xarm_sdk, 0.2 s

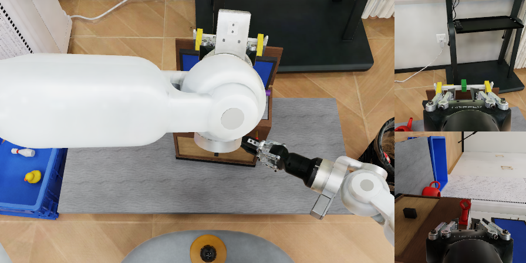R 424 -73 461, 48 86 -15, 2 16 99, 26. L 526 -32 703, 80 -9 -60, -12 -99 -1, 32. Camera 84 27 1233, 43 0 -90, 0 -100 0
right.set_servo_cartesian([424.2, -72.7, 460.7, 98.8, 3.4, 151.2])
right.set_gripper_position(218)
left.set_servo_cartesian([525.6, -32.4, 703.0, -179.4, -53.4, -7.4])
left.set_gripper_position(267)

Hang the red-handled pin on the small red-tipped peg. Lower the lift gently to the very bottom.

right.set_servo_cartesian([424.1, -72.9, 462.3, 98.9, 3.5, 151.2])
right.set_gripper_position(215)
left.set_servo_cartesian([525.4, -36.7, 699.9, -180.2, -53.1, -6.6])
left.set_gripper_position(261)
